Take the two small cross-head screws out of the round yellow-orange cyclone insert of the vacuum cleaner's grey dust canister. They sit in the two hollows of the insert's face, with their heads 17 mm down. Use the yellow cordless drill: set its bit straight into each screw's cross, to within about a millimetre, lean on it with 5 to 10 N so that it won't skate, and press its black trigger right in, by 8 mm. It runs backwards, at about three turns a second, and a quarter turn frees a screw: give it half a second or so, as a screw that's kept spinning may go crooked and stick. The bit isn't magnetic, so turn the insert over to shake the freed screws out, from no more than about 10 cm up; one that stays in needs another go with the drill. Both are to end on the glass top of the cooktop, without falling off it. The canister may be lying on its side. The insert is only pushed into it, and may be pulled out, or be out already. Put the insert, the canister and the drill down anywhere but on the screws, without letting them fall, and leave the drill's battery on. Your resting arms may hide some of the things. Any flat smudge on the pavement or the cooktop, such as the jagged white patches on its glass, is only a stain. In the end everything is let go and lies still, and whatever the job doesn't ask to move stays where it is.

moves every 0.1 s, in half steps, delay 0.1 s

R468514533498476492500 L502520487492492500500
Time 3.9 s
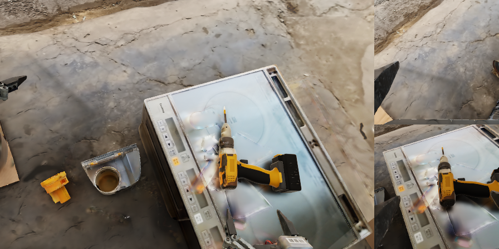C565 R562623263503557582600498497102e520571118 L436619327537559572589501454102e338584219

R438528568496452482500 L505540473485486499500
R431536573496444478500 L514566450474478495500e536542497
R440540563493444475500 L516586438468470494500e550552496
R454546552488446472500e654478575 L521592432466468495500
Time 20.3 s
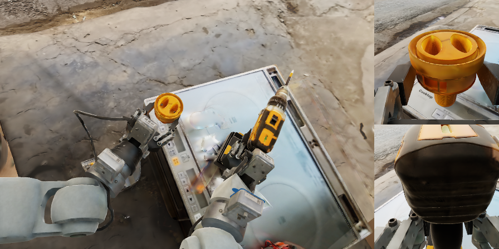C565 R575629304548527583586503449030e526603149 L522639320557521579580504441062e391612253

R500494502
hold
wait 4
R500500502500494500490 L502484508506504509490
R499502504500486500490 L503468516514508520490
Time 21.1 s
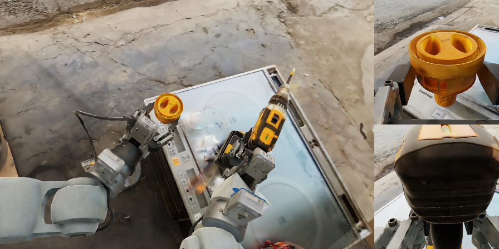C565 R575628304548526584587503450030e527602149 L522640320557522579580505440062e391611254

R499506506498476500490 L505460525523510522490
R501510506498470500490 L508468527525512523490
R505510505498468500490 L506478527524514528490
R507510505498468498490 L506476527524514528490
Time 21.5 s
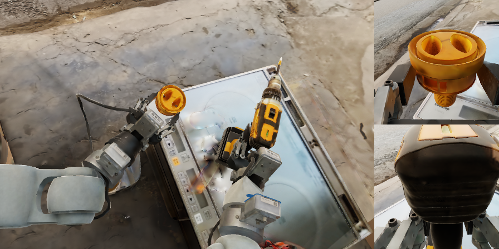C565 R573627308530526592595503468030e537597146 L522635324559521577572528437062e390608261

R507512505498468498490 L508472529524514528490
R507510505498468500490 L508472529524514528490
R509510504498470500490 L507468533526514525490
R512508508498470500490 L507470535524514526490
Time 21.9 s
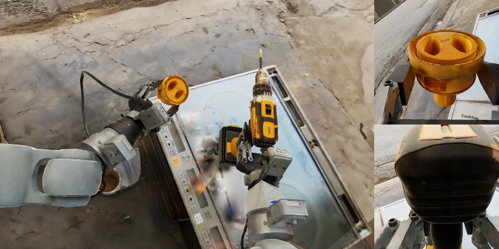C565 R570628310506526596600502494030e550590146 L523631329563522575557552437062e388602271

R512506510498470502490 L508468537524516526490
R514504509500470502490 L510464539524518526490
R517504511500470502490 L509462545524518526490
R515506511498470502490 L510458547523520524490
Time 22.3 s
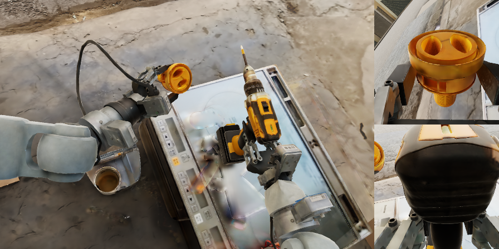C565 R568628312481526595598501519030e562585152 L525626336567523570537572441062e386593282

R515504511498470502490 L508460547523520524490
R515502513499470504490 L506462548524518526490
R515502515499472504490e529506563 L505466546522516528490
R515500515501472504490e524510569 L505466546523514530490
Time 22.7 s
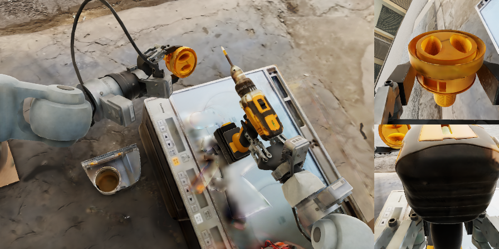C565 R566629314457527586590502544030e570582162 L526620344573526564514585449062e385580293

R517508513501482504490 L505464546523510530490
R519520512499494504490 L505464546524508530490
R515526505 L507464545524508530490
R507522503499502506490 L509464545523506532490
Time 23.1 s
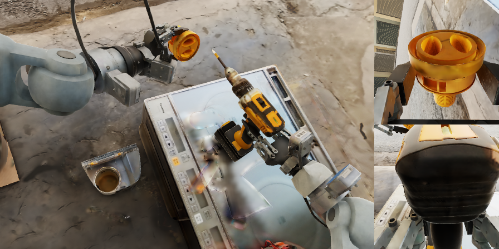C565 R567632316446527580583501556030e573584171 L527614352571533563491592463062e387567301

R509514502 L508466539519504525490
R509510504499504504490 L508470529516502517490
R508510500499504504540 L501488516508500509490
R508508500499504504540 L504492507
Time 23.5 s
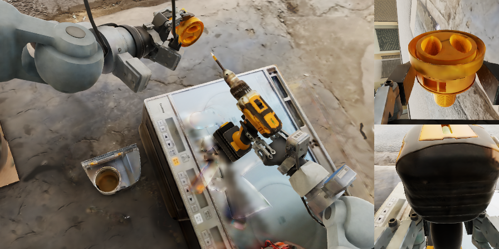C565 R567633316446526580583500556032e573585173 L528610359567537565475593473062e391557306

R507516496495504505540 L503496504e505490503
R505524493493504506540 L503496504e505490503
R504524491493504506534 L505494503
R502520491495502503522 L503494504
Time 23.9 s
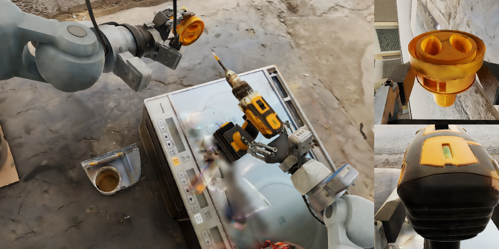C565 R567632317446525580583500556086e573586173 L528610359566536565475593474062e392555307

R503514495496502503508 L502494502
R502508498 L502496502
R500504498
hold
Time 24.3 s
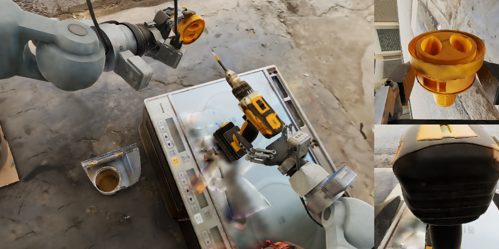C565 R568634316447526580584502555101e572586173 L528609359567536565475593474062e392555307

hold
R511494483
R522490467
R518492476
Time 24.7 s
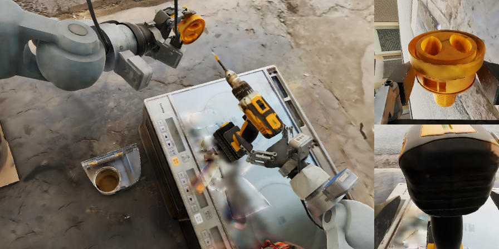C565 R569634314447525581584503555101e573585172 L528609359567536565475593474062e392555307

R514492481
R514490477
R519490476
R514492479
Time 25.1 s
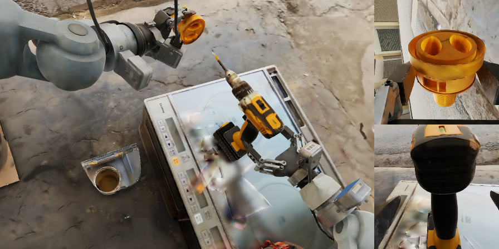C565 R572632310447526581584503554101e574582168 L528609359567536565475593474062e392555307

R511492483
R507494486
R508494488
R508494490
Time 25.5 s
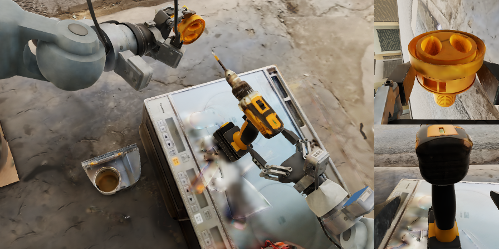C565 R574631306447526581584503554101e574580166 L528609359567536565475593474062e392555307

R508494490
R508494490
R507496493
R503496495
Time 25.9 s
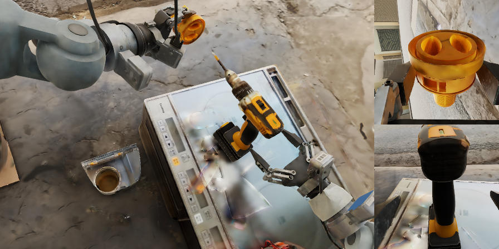C565 R575631305447526581584503554101e574579165 L528609359567536565475593474062e392555307

hold
hold
hold
hold
hold
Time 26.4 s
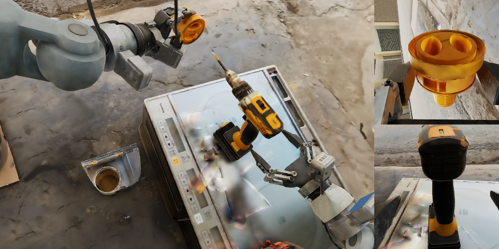C565 R576630304447526581584503554101e574579164 L528609359567536565475593474062e392555307

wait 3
R494502501502516500500 L502500500
R490504502504532501500 L502502500
R476508495505534503500 L504502499
R476506495505534503500 L506504499
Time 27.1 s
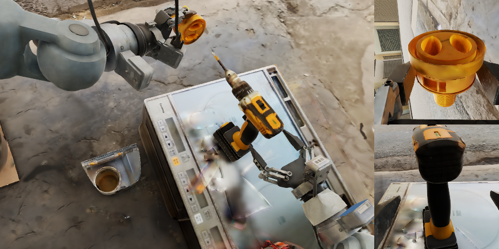C565 R576630305460524589591501541101e570580157 L529609359567536565475593474062e392555307

R477504499507536503500 L510506498
R477504499506536501500 L510506498
R479502498504536501500 L510508498
R482500502504536501500 L512508498
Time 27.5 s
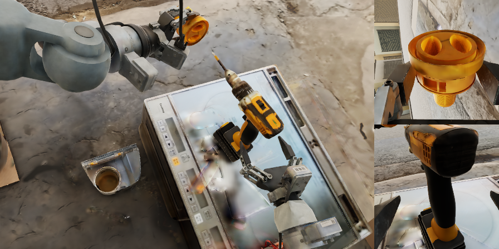C565 R575632305486520597599501514101e557585147 L531609359567536565475593475062e394556307

R480500504506536501500 L512508498
R481500506506536501500 L510506500500498500490
R481500508506536501500 L510506500
R484500509506536501500 L512506500
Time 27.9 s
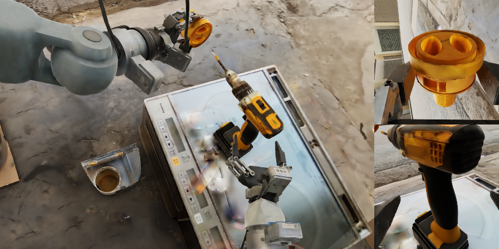C565 R575632305514516598599500486101e543592143 L533610359567536565475593475062e397557307

R484500509506536501500 L512506498
R486498511504536501500 L510506500500498500490
R486498513504536501500e416548538 L510506500
R489496515506536499500e426544546 L512506498
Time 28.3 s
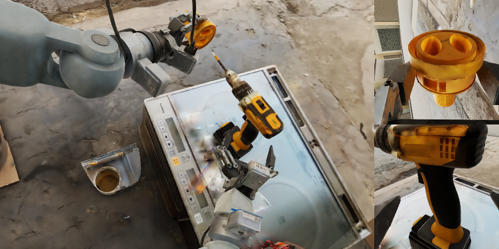C565 R574632305540513591592500460101e526601147 L536611358566536566475593475062e400558307

R491498516504536499500 L510506500498498500490
R492500520502536500500 L512508498
R494498522502538500490e470536572 L510506500
R494498522502536500490e485534579 L510508498500498500490
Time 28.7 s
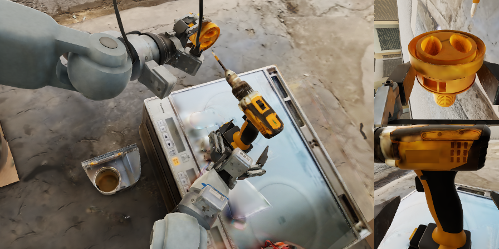C565 R575631306564510576576499435100e512610158 L538612358566536566475593474062e402558307

R491496524502534498483 L510508500
R493500524502536500488 L514508497
R501502522500520502485e509518563 L508504500
R506504519500506502490e553506530
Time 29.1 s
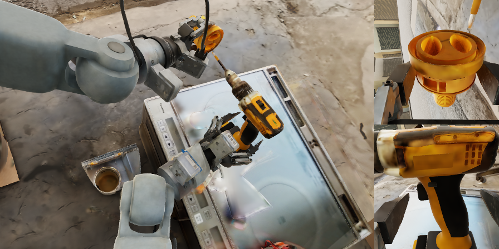C565 R575631308581509558558500418082e506615173 L541613357566536566475593474062e405559307

R513498512499500496494
R505500513 L500502500
R508500511e546498513 L502504500
R510500510e558498515
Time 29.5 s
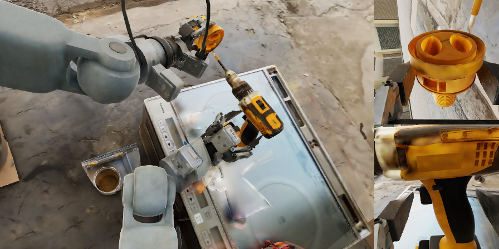C565 R577632310582509556557499418074e513616177 L541613358565536567475593474062e405560307

R509496513
R502500508
Re527498511
Re526498509
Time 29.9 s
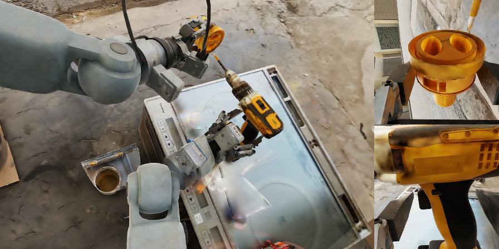C565 R579632311582509556557499418074e520616178 L541613358565536567475593474062e406560307

R497496505
R496498503
hold
hold
